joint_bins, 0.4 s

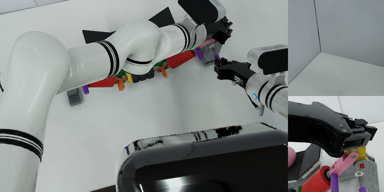R joints -20 110 -112 -109 -156 -32 -166, 368 -216 114, 77 21 -60, 7 -96 -26, 11. L joints -89 -110 168 51 -27 -4 -70, 432 -228 193, 39 -73 -57, -90 -43 -6, 15. Camera 16 71 922, 36 -9 -93, -24 -97 0

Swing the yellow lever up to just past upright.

128 128 128 128 128 128 128 0 120 124 134 122 125 128 127 35
